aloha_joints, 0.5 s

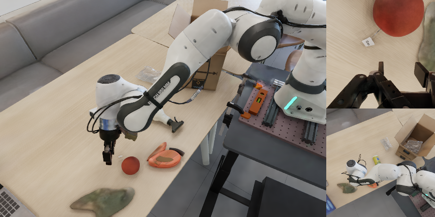R joints 39 72 8 -61 12 142 2, 543 585 81, -5 30 -95, -51 82 28, 50. Camera 161 834 848, 33 -57 -75, -86 -51 1
[0.682, 1.250, 0.138, -1.071, 0.201, 2.477, 0.027, 0.59]

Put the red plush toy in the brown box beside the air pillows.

[0.604, 1.014, 0.202, -1.395, 0.172, 2.424, -0.179, 1.00]
